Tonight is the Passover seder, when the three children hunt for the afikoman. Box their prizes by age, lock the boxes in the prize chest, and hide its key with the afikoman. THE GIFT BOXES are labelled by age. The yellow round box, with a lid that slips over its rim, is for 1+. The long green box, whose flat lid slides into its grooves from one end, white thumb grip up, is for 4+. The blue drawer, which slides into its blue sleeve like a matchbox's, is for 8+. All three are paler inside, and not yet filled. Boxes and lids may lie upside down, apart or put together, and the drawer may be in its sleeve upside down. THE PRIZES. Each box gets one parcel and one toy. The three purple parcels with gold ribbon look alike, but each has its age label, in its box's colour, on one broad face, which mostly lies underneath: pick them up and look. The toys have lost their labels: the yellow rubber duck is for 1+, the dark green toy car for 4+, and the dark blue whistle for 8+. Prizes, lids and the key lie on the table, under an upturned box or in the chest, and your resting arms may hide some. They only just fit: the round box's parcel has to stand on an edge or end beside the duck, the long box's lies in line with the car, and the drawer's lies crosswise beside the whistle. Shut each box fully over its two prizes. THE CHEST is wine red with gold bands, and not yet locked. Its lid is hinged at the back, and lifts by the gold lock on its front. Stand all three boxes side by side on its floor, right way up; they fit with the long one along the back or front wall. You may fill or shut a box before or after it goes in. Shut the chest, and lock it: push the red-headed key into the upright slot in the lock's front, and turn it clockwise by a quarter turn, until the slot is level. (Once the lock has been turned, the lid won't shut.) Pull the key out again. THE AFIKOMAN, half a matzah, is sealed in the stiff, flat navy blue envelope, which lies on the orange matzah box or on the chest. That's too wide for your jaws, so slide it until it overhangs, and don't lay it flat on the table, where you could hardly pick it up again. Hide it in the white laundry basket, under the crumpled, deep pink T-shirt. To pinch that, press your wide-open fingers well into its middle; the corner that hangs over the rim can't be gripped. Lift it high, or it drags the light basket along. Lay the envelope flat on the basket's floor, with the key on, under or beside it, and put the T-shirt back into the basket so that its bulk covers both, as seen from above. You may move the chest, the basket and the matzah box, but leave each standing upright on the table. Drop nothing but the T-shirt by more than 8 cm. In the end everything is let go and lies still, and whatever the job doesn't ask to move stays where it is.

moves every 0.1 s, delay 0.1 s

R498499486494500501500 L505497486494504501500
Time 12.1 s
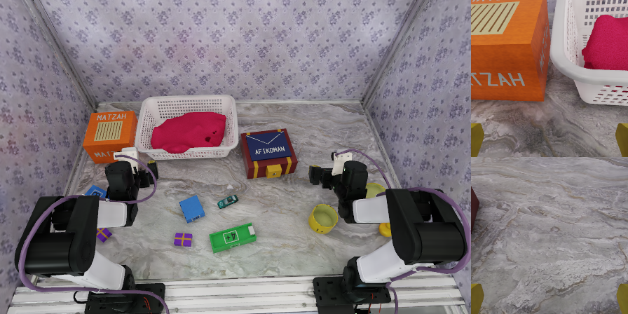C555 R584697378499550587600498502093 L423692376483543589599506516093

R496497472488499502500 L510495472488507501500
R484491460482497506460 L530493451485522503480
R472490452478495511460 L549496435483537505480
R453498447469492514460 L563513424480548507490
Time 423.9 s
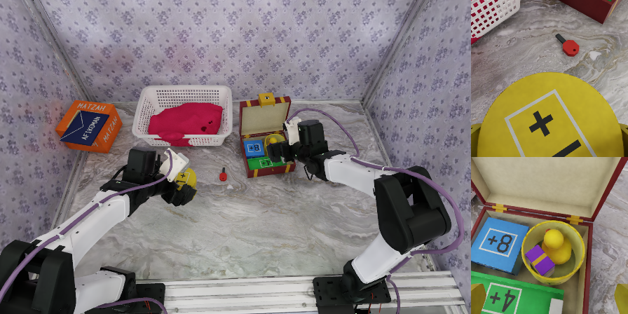C555 R547686392470566569592501539090 L466685356547571553575501434084

R541502479504442507500 L523494519505494497490
R547495486518446516500 L544493529506493496490
R549498490527451523500 L559489538509492495490
R542512488524466523500 L567482546511491494490
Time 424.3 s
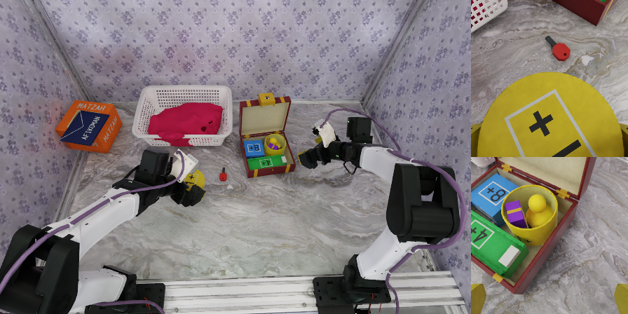C555 R568687390442562553570504571090 L475689357547572551575498434084

R536515490520479522500 L571476550513490492490
R514505493515486516500 L571475551513490492490
R499496497512489511500 L571478549512490492490
R494492501509491507500 L571480547512491493490
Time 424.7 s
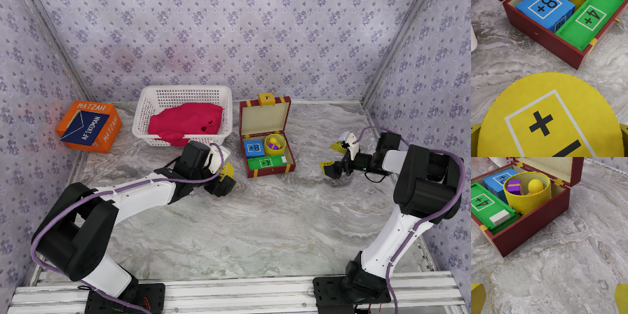C555 R583694387426545550558505581090 L495689366548570553576498434084

R495493502506493505500 L571482544511491493490
R496496503504495505500 L565484544510492494490
R496499501502496505500 L559485543509493494490
R496502499500497505500 L546488542507494495490
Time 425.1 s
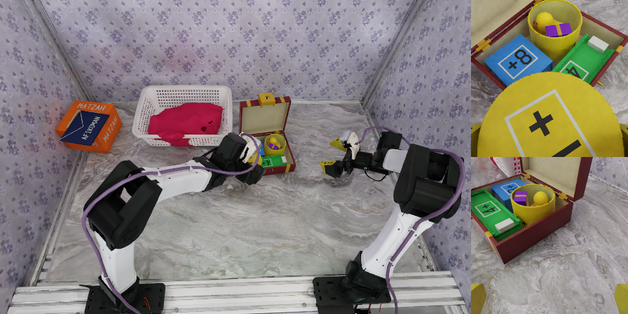C555 R582691388423539550554499584090 L517689377548566558577499436084

R497503499499498503500 L538492539506495497490
L531496537504496498490
L528500534503496500490
L525503532502497501490
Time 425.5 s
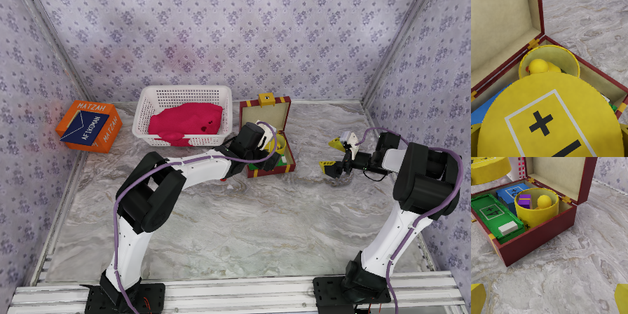C555 R581691388420536548551500586090 L532688391550560562578499438084

L523505531501497501490
L520505530501497501490
L518506528502497501490
L512509522502497501490
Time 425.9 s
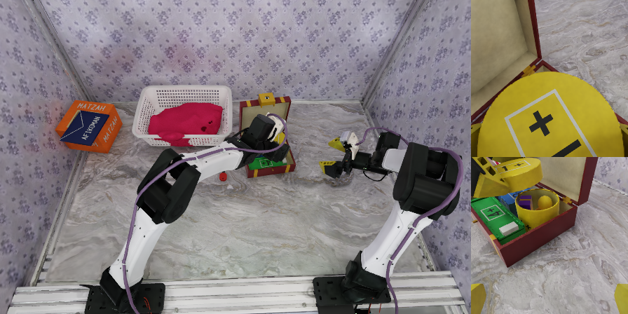C555 R581691388420536548551500586090 L539689399550559563578499438084

L508512517502497501490
L503509512501497501490
L501504510502497501490
L501498509502497500490
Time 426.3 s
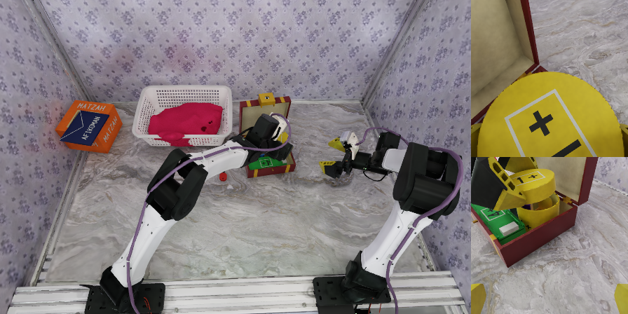C555 R581691388420536548551501586090 L543693403550560562578499438084

L502496509503497500490
L501496509503497500490
L501497509503497500490
L500499507502497500490
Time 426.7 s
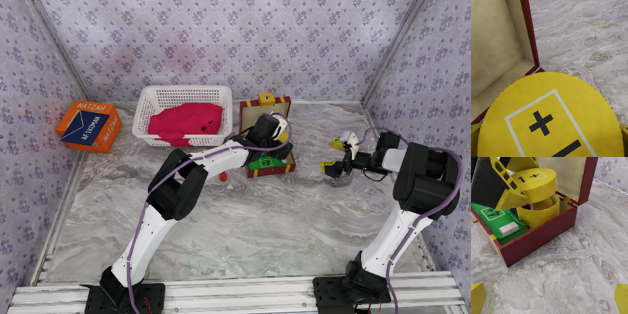C555 R581691388420536548551501586090 L543692403550559563579499438084

L499500505
L499500503
hold
L501498501
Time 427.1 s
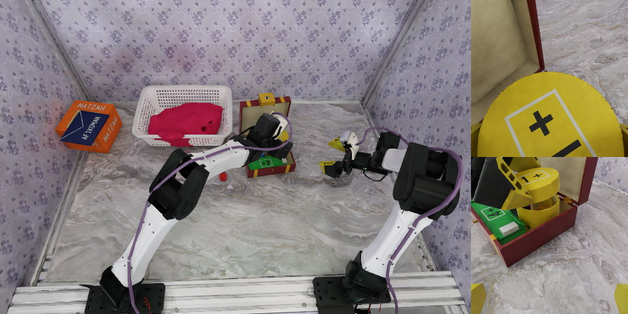C555 R581691388420536548551501586090 L543693405548559565580501440084

hold
hold
hold
hold
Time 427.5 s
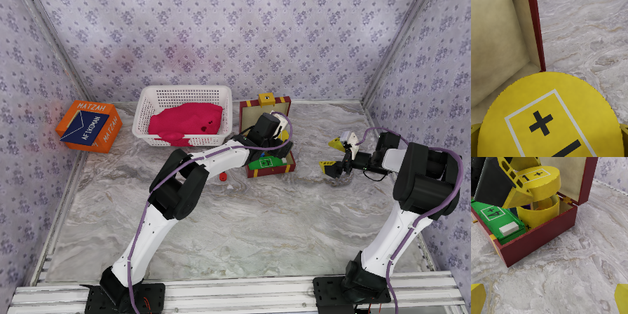C555 R581691388420536548551501586090 L543692405548559565580501440084

L501502500
L500504500
L500507500
L500508500
L500510499
L499512498
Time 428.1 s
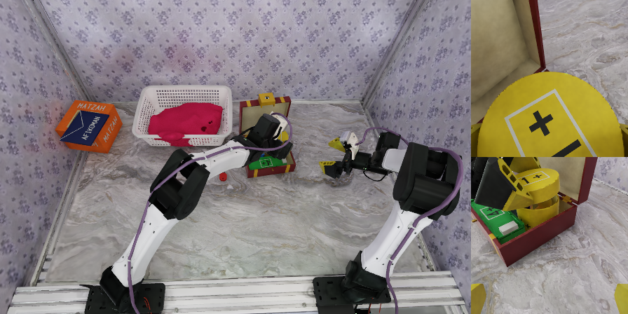C555 R581692388420536548551501586090 L543694405548559565580501440084

L499511498
L498510498
L499509499
L500508500
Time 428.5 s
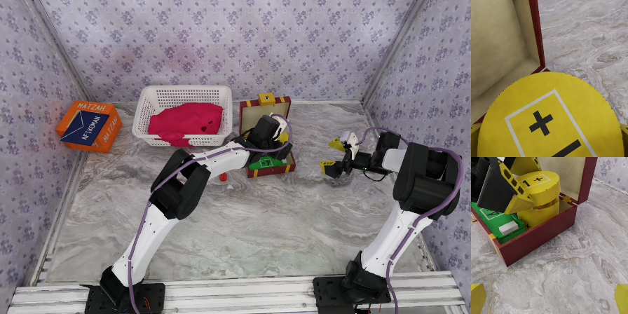C555 R581692388420536548551501586090 L543695405548558565580501440084

L501509501
L502507502
L503503503
L505498504
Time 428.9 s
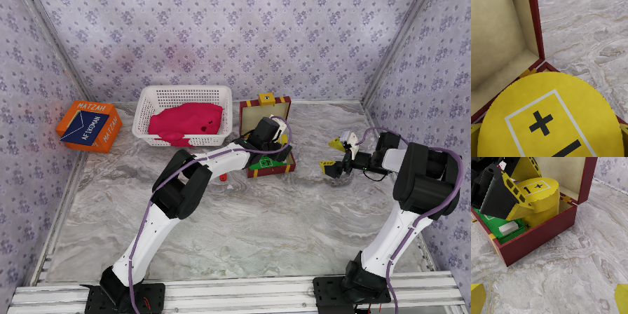C555 R581692388420536548551501586090 L543698405547560565580501440084

L504497503
L503499502
L502502501
L502504501
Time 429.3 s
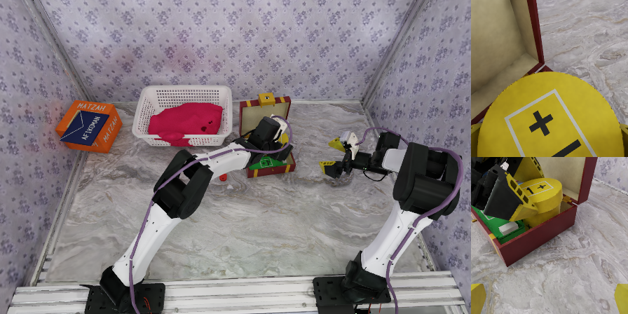C555 R581692388420536548551501586090 L544698406548559565580501440084

L502503501
L502500501
L502497501
L502497501
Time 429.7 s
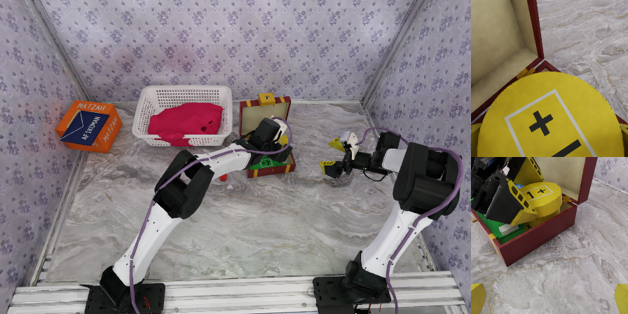C555 R581692388420536548551501586090 L544700406547560565580501440084

L502496501
L502496501
L502497501
L502497501
L501497500
L501498500
hold
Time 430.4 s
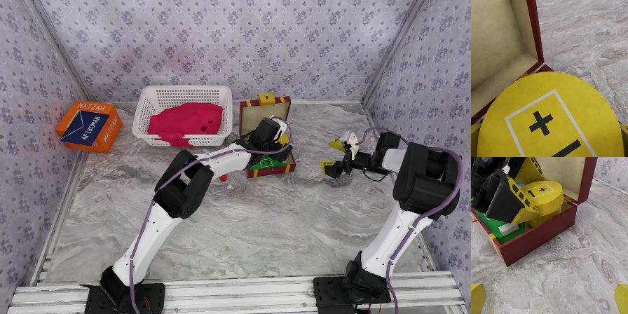C555 R581692388420536548551501586090 L544699406548559565580501440084

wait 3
L499504498498501502490
L498506497496501503490
L498507497495501504490
L497507497494501505490
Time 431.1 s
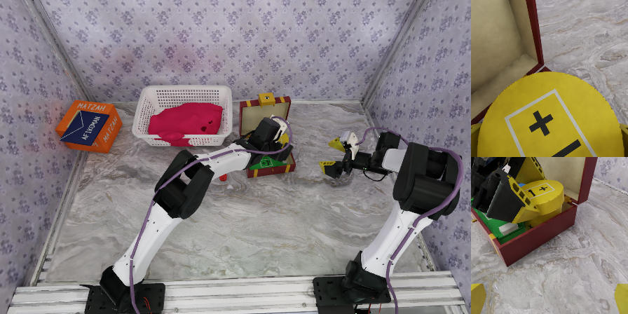C555 R581692388420536548551501586090 L544698406548558565580501440084

L497509497494501505490
L496511496493501506490
L496512496493501506490
L496512495492501506490
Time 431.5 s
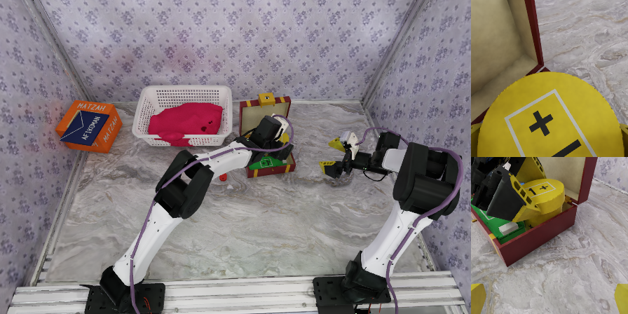C555 R581692388420536548551501586090 L544698407547561564580501440084

L495512495492501506490
L495513495492501506490
L495514495492501506490
L495514494492501506490
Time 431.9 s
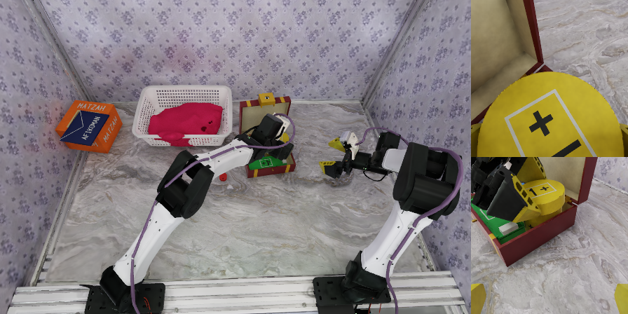C555 R581692388420536548551501586090 L544698407546563563580501440084

L495513495492501505490
L496511496493501505490
L496510496493501504490
L496510496494501504490
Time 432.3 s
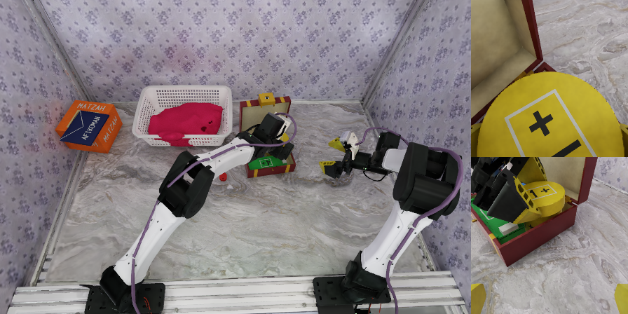C555 R581692388420536548551501586090 L544699407544566561580501440084

L496509496495501503490
L496509496495501502490
L496509496495501502490
L496509496495501502490
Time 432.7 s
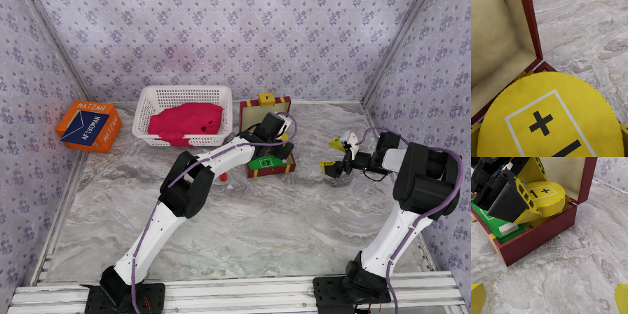C555 R581692388420536548551501586090 L544699407543567560580502440084

L496508496496500502490
L497507497497500502490
L497505497
L498504498
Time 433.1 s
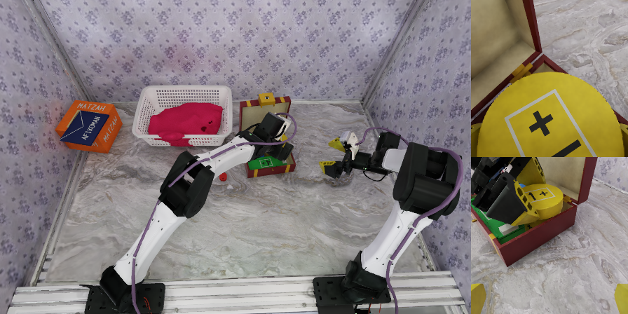C555 R581692388420536548551501586090 L544701406543569558580501440084

L498502499
L499502499
L499502499
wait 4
L498502500
L497502499
L497502499
L497502499
L497502499499500501514
L497502499499500501510
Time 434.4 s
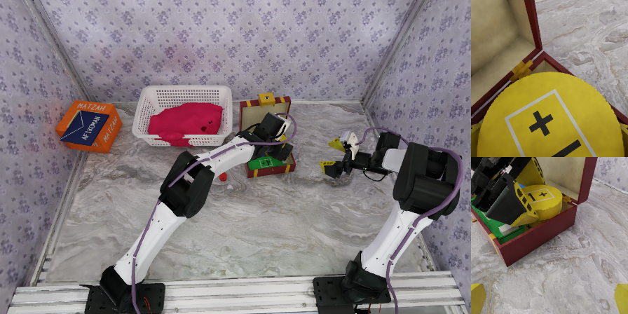C555 R581692388420536548551501586090 L544701406543570557580501440085

L498502499500500500508
hold
L500497502
L500496501
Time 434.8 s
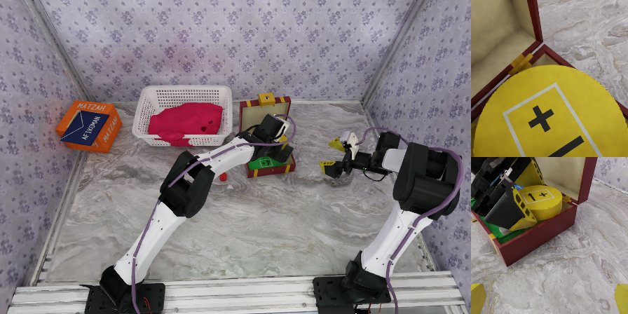C555 R581692388420536548551501586090 L543703405542571557580501440093

L499496500
L500496500
L498491498
L496485496
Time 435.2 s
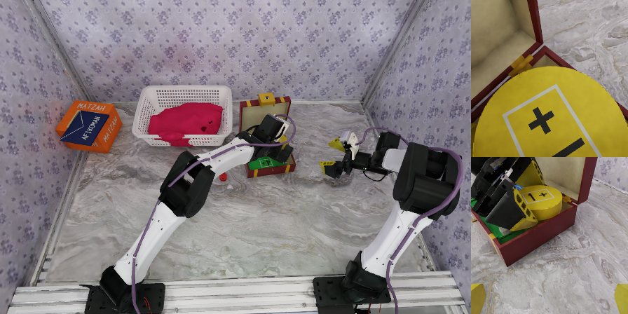C555 R581692388420536548551501586090 L543703406542570557580501440093

L493478492
L491472489
L486463482
L483455477
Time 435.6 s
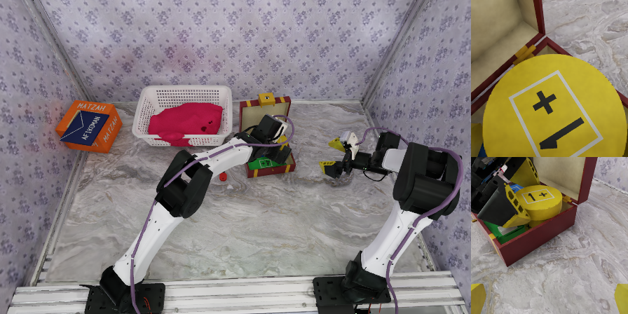C555 R581692388420536548551501586090 L540702403541572556580500440093

L485452478
L491450484504501497500
L499458493505501496500
L503469497504501497500
